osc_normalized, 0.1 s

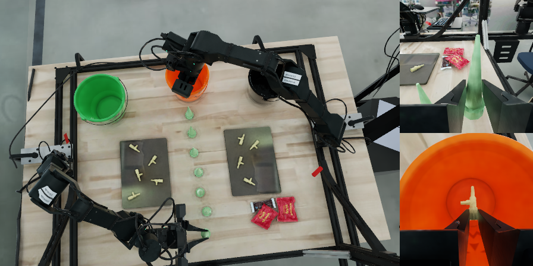R 256 -5 101, 11 21 -97, 87 -49 -1, 9. L -266 -1 102, -6 -96 -27, -100 6 0, 17. Camera -194 -6 1035, 25 -2 -97, -11 -99 -1

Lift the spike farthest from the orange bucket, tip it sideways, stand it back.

[0.002, 0.001, -0.034, -0.015, 0.011, -0.002, 1.00, 0.000, 0.000, 0.000, 0.000, 0.000, 0.000, 1.00]
